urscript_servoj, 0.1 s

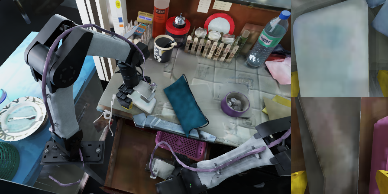R joints 106 145 93 -37 29 31, -40 44 -100, 46 15 -87, 86 -31 40, 79. L joints -38 106 63 -48 15 89, 217 176 17, -17 -20 -97, -79 61 2, 94. Camera -190 165 651, 54 -3 -84, -3 -100 2
servoj([1.8416, 2.5243, 1.6205, -0.6429, 0.5056, 0.5481]) # right
rq_move(40) # right
servoj([-0.6603, 1.8470, 1.0947, -0.8305, 0.2660, 1.5607]) # left
rq_move(2) # left

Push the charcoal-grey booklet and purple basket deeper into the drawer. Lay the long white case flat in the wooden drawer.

servoj([1.8478, 2.6015, 1.6836, -0.8487, 0.7271, 0.6051]) # right
rq_move(60) # right
servoj([-0.6628, 1.8622, 1.0628, -0.7980, 0.2525, 1.5489]) # left
rq_move(1) # left
